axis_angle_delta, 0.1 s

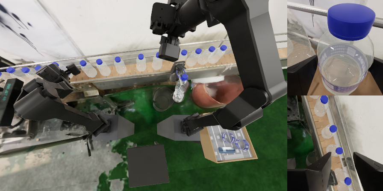R 305 -61 329, 42 33 -85, 91 -17 38, 32. L 329 511 60, 74 50 -46, 56 -83 0, 72. Camera -17 1 635, 31 2 -95, 1 -100 -2

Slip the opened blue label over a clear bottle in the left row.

right position: 0.0 0.0 0.0; rotation: -0.40 0.54 0.74 0.1; gripper: 3.4
left position: -0.3 -0.2 0.3; rotation: 0.62 -0.55 -0.57 0.1
